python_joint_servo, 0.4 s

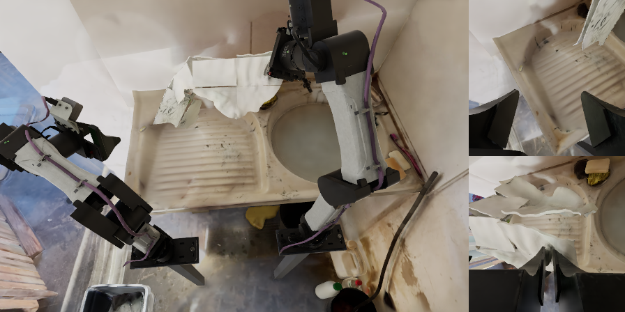R joints 18 91 134 -80 1 31, 319 -106 426, 75 24 -61, -3 -92 -40, 9. L joints 53 82 82 -78 71 76, 272 345 289, 80 -51 -31, -53 -85 2, 87. Camera -184 13 894, 50 -3 -86, -8 -100 -2
right.servo_j([0.322, 1.591, 2.333, -1.397, 0.009, 0.536])
right.gripper.move(0.009)
left.servo_j([0.932, 1.433, 1.436, -1.362, 1.241, 1.331])
left.gripper.move(0.087)

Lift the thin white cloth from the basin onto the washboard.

right.servo_j([0.318, 1.586, 2.364, -1.370, 0.004, 0.534])
right.gripper.move(0.000)
